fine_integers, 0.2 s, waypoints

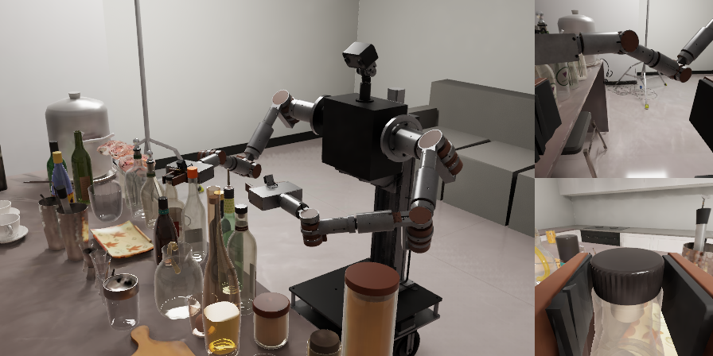R 899 -33 219, 91 42 0, 42 -91 -1, 32. L 671 148 209, -6 -100 0, -100 6 0, 72. Base. Camera 1592 1538 842, -53 -77 -34, -82 57 0
89904,-3334,21877,-19757,-4275,-19789,3163,67136,14848,20852,11643,-12358,11717,7182,0,0,0

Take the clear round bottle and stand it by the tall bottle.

89880,-3330,21896,-19624,-4297,-19839,2097,67114,14853,20852,11611,-12310,11864,7187,-80,76,9
